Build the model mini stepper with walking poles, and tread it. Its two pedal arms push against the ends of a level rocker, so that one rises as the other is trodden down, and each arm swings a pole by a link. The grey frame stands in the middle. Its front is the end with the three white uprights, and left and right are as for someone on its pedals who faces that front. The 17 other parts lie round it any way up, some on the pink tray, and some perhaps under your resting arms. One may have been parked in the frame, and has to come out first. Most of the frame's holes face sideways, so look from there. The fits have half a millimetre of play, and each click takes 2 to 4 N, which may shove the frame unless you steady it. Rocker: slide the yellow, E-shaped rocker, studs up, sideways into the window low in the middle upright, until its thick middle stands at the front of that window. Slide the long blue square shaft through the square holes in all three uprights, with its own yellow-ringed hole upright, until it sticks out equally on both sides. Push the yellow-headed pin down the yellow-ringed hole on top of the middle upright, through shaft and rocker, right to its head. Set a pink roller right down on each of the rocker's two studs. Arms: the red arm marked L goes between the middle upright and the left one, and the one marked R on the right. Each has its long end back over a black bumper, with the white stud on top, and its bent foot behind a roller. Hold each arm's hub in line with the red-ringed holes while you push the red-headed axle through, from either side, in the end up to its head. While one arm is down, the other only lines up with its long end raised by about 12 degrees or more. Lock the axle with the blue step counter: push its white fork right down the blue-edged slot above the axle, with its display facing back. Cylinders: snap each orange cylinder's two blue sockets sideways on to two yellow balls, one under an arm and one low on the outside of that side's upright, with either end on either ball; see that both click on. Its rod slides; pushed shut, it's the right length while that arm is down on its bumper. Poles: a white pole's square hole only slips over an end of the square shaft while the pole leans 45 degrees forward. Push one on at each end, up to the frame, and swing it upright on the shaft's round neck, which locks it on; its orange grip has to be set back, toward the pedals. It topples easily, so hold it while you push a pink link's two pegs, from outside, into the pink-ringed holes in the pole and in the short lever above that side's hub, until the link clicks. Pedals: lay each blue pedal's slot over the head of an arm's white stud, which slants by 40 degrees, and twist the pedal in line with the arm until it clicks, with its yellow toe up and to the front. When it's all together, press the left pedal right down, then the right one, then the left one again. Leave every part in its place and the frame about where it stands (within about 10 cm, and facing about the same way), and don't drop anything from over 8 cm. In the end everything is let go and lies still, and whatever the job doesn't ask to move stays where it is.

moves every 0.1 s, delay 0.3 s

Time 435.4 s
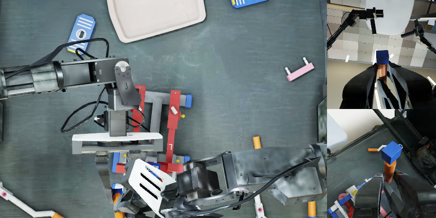C588 R484650213429559462433459562013 L482657216500517401598519504014

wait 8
L500500500500500500514
L500500500500500500513
L500500500500500500510
hold
hold
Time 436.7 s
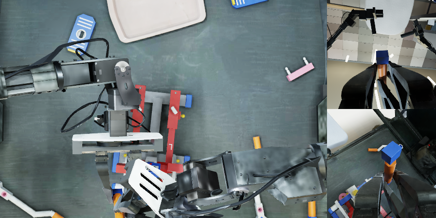C588 R484649213429559462433460562013 L482657216501517401598519504020

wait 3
R500502500
hold
R500502500
R503494502496503497490 L500498515
R506486503491505494490 L500495529
R509477506487508492490 L501496535501500499500
R511471509485510491490 L502498532502500499500
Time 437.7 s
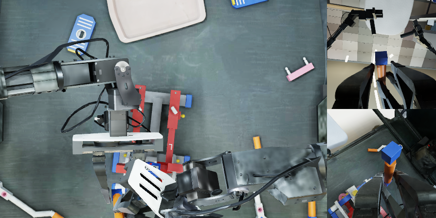C588 R484649213429559462433460563013 L482657216500517401598519504025

R515472511484511491490 L501503518504502497500
R518478510484511490490 L501507507506503495500
R521492512485511490490 L501512500510505491500
R524505512486510490490 L502515499512506488500
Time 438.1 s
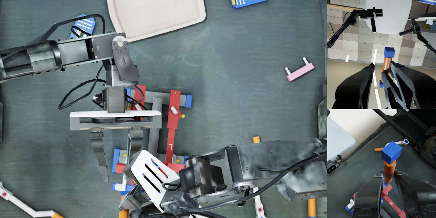C588 R487645214433562460436479574013 L482655226501518402598518504025

R527519514485511489490 L502517498514507486500
R529523513484512489490 L501518496515509485500
R529525513484513489490 L501517497516510484500
R529526513484513489490 L502516498516511483500
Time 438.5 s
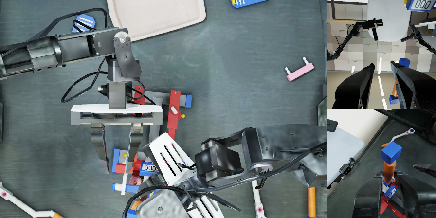C588 R493644218435563457446502584013 L481659228499529404600508501025

R529525513485513490490 L503514500516511482500
R528524512486513490490 L504513501515511482500
R528524511486513490490 L505511503515512482494
R529525510486513490490 L505510504515512483494
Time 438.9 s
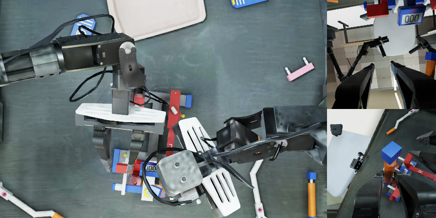C588 R503653223438564455461525589013 L481666228495546411599492490025

R530526510486514490490 L507509505516512482500
R530527510486515490490 L507508505516513482500
R531528510486515490490 L509506506515514482500
R531528509486515490490 L509505508515514483500
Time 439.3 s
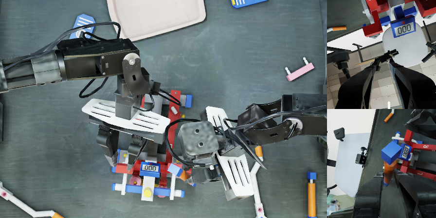C588 R512662227438564454480544588013 L483671230494561421594477475021

R530528508486516490490 L510504509515514483500
R528528507486516490490 L511503509515514483500
R521527505486515490490 L513501508515515483500
R515527505486515490490 L513499510515515483500
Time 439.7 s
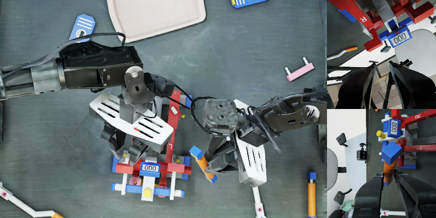C588 R522670230437563455502559580013 L485674232495574433583467456020

R507526504485515490490 L515497511515515483500
R501526504485515490490 L515496511515515483500
R498526503485515489490 L516494511515515483500
R496526504486515489490 L517493512516516483500
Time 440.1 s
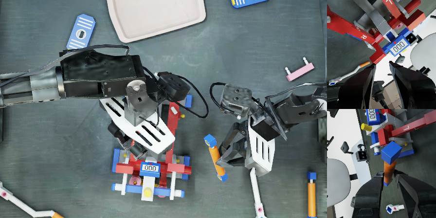C588 R528678232435562456523571567013 L488676236498585447569462438020

R498527505486516490490 L518491512516516484500
R499528506487516489490 L518488512516516484500
R500529507487516489490 L519488511516516484500
R501529508488516489490 L520490511516516485500
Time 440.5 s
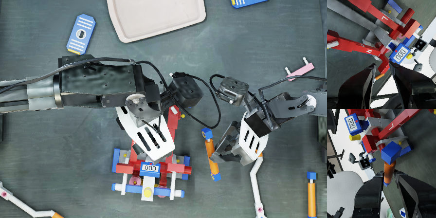C588 R527685233434562457543577547013 L492677241505592462550465421020

R502528508489515490490 L522498512516517485500
R503526507490514490490 L523507511516517485500
R504523506492511491490 L524519510515517486500
R505520505494509493490 L521530508515518488500
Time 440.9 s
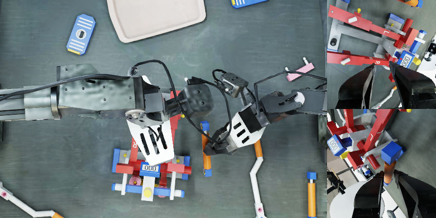C588 R525694236433564461559577524013 L497676245513596476530473408020

R504518504496506494490 L518533506514517490500
R502516503497505495490 L514534505513515492500
R502512501498502497490 L510522502509511495500
R497512500 L507516501507509496500
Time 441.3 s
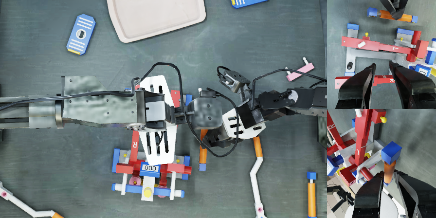C588 R525700238434566465568573508013 L504682249524596489509486401020

R491511500 L506513501506508497500
R488510501 L506513500506507497500
R489508500 L505509498504506498500
R491507499 L503505498503504499500
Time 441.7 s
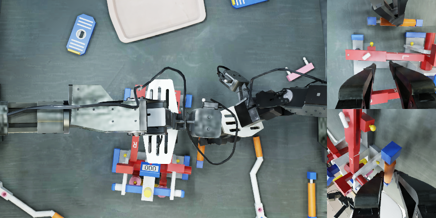C588 R524703239434567466571571503013 L507689250529595494497495400020

R493507499 L502503498502503499500
R493506498 L502503498502502499500
R494506498 L503502498502502499500
R494505498 L503502498502503499500
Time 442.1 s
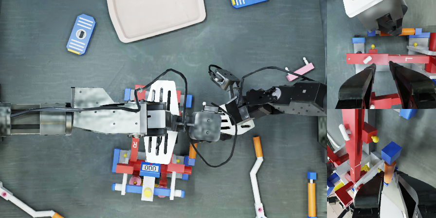C588 R520706240434568466571570503013 L507691250530595496494498400020

R495504497 L502501498
R498502496
R500502496
R501501496
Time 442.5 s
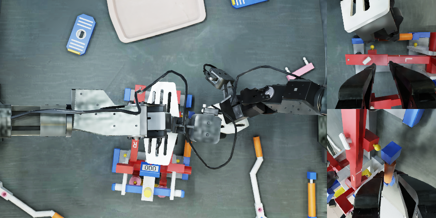C588 R517708241434568467571570502013 L508692250531595497492499400020

R501501496
R501501495
R501501495
R501501497
R501500498
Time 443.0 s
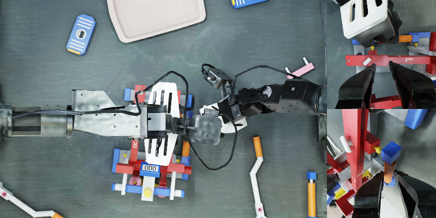C588 R517708241434568467571570502013 L508692250531595497492500400020

hold
hold
hold
R499500500501501499490 L500500500500499500480
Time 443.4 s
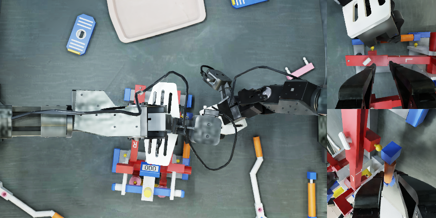C588 R517708240435567465571571504013 L508692250531595497491500400020

R498500500501502499490 L500499500500500500480
R497499499 L500500500500500500492
R498498500
R498498501 L500507500
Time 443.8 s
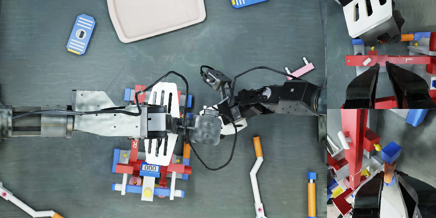C588 R517708240435568466571570505013 L508692250531595497491500400004

R498498501 L501513499
R499498501 L499515499
L497516499
R499498501 L497513500
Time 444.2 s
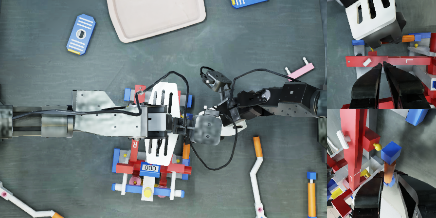C588 R517709240435569467571570505013 L508692250532595497491500400000

L496513499
L496509499
L496509500
L495511500
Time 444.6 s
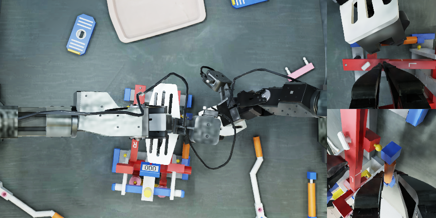C588 R516708240435568467572570504013 L509696250532595497491500400000

L494512500
L493512499
L493512500
L493511500
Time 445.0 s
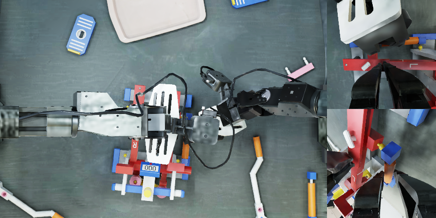C588 R516708240435568467571570504013 L509698250533594497491500400000

L493511500499500503500
L493511500499500503500
L493511500499500503500
L494511500500500503500
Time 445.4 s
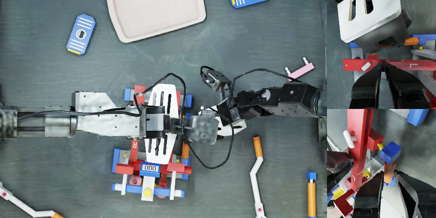C588 R516708240435568467571570504013 L509698250534594497491500400000

L493512500500500504500
L493511500500500504500
L492512500500500504500
L493512499500500504500
L493511499500500504500
L492511499500500504500
L493511500500500503500
L493511500500500503500
R498500500 L493512499500500504500
R497499500 L493511500500500504500
R496499501 L493512499500500504500
R495500502 L493511500500500503500
R494501502 L493511499500500503500
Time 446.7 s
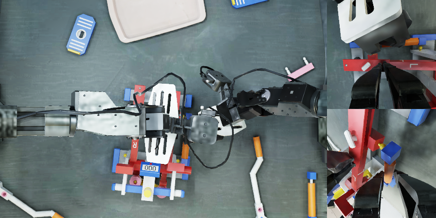C588 R516708240435568467571570504013 L509698250534594497491500400000

R492501502 L493512499500500504500
R491499502 L493511499500500504500
R490498503 L493512500500500504500
R492498503 L493512500500500504500
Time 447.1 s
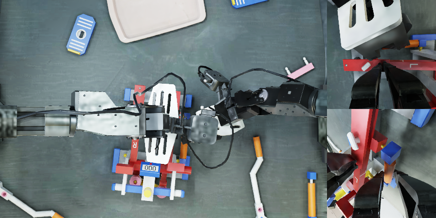C588 R515708240435569467572570504013 L509698250534594497491500400000

R494498502 L493511500500500503500
R496498502 L493511499500500503500
R495498502 L493511500500500503500
R495498502 L494510500500500503500
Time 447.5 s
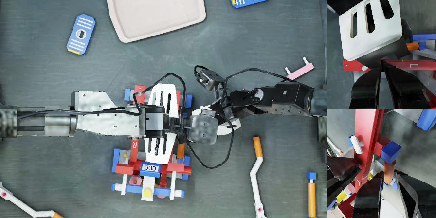C588 R513708240436569466572569504013 L509698250534594497491500400000

R496498502 L494510500500500503500
R496498502 L494511499500500503500
R497498502 L493512499499500504500
R497498502 L493511499499500504500
R498499501 L493512500500500504500
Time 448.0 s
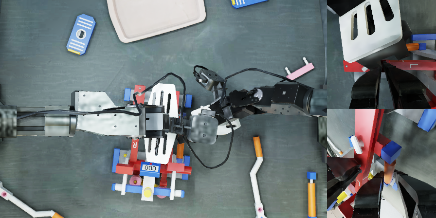C588 R513708240436569466572569504013 L509698250534594497491500400000

R498497502 L494511499500500503500
R498499502 L493511499500500503500
R498498501 L493512499500500504500
R498499502 L494511499500500503500
R498499501 L493511499500500503500
R498498501 L493512499500500504500
R498498501 L494511499500500503500
R498498502 L493511499500500504500
R497497502 L493511499500500504500
R498498501 L493511499500500503500
R498498502 L494511499500500503500
R498498502 L494512499499500504500
R498498502 L493511499500500503500
R498498501 L493512499500500504500
R498498502 L494511499500500503500
R498498502 L493511499500500503500
R498498502 L494511499500500503500
R498498502 L494512499500500504500
R498498502 L493511499500500504500
R498498501 L493511500500500504500
R498498502 L493511499500500503500
R498498502 L494511499500500503500
R497498501 L494512499500500503500
R498498502 L496507500
R499499502 L498504500500500501500
R498498502 L499498500
R498498502 L500491500
R499499501 L499480500500499499500
R501500500500501499490 L499472499
R502501499499501499514 L493461497501499494500
R502501499499500499509 L486457496501499491500
R502501499500500499506 L477459493501499489500
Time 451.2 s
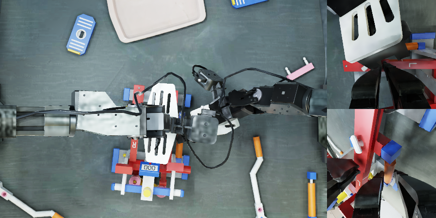C588 R512708240435569467572570505013 L508696250532595497492500400000

R504503498 L473464494501499489500
R505503498 L471468493502500489500
R505503498 L469472494501500489500
R504503498 L466475494501500489500
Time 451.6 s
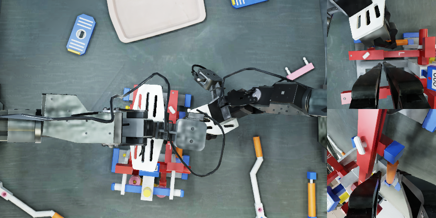C588 R512707241435568467572570504022 L503683248542591499493502400000

R504502497 L464477495501500488500
R504502498 L475485496501500492500
R509496501 L473489496500500492540
R514490505 L467492497499500491540
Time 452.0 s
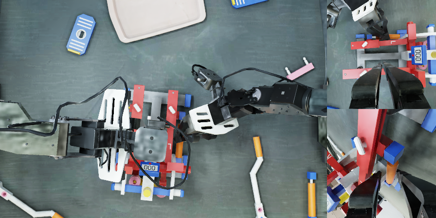C588 R512707241435569467572570504022 L492672246554584500493504400000

R517485508 L462488496499501488540
R513489508 L473493497500501491529
R513494504501498500500 L471498497499501492516
R513494502502497500500 L466502497499502491506
